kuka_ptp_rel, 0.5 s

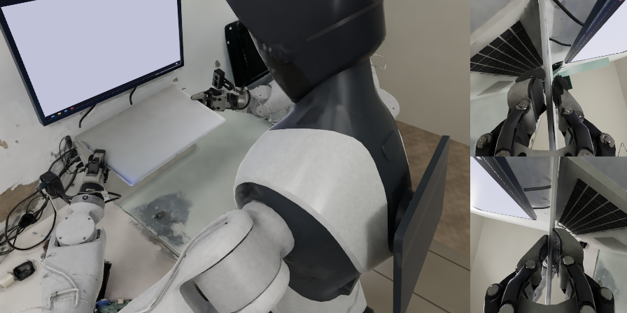R joints 18 -28 -44 -91 84 -46 13, 549 -218 223, 70 70 15, 22 -2 -97, 4. L joints 43 -35 -32 -94 -54 -23 -10, 547 145 221, 68 -72 15, -22 -1 97, 7. Camera -137 415 786, 46 -58 -67, -78 -62 0

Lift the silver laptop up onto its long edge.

R: PTP_REL {A1 -5.34, A2 -0.85, A3 7.25, A4 3.79, A5 0.27, A6 2.52, A7 2.83}
R: GRIP(0.0)
L: PTP_REL {A1 -0.96, A2 -2.26, A3 -0.59, A4 3.53, A5 -0.25, A6 0.27, A7 -2.01}
L: GRIP(0.0)
